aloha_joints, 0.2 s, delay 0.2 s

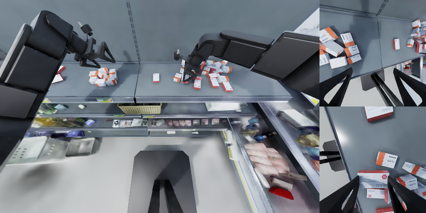R joints -75 32 84 -75 -76 35 69, 618 -120 63, 4 25 -97, 98 -21 -1, 62. L joints 47 -46 -30 98 73 28 -88, 605 279 151, 32 -38 -87, -13 -92 36, 99. Torso joints 17. Base. Camera 216 24 409, 51 0 -86, 0 -100 0
[0.824, -0.804, -0.526, 1.712, 1.279, 0.495, -1.543, 0.99, -1.315, 0.567, 1.471, -1.314, -1.322, 0.607, 1.206, 0.62, 0.017, 0.000, 0.000, 0.000]

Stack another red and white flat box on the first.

[0.824, -0.804, -0.526, 1.712, 1.279, 0.495, -1.543, 0.99, -1.347, 0.299, 1.470, -1.072, -1.323, 0.733, 1.220, 0.57, 0.017, 0.000, 0.000, 0.001]
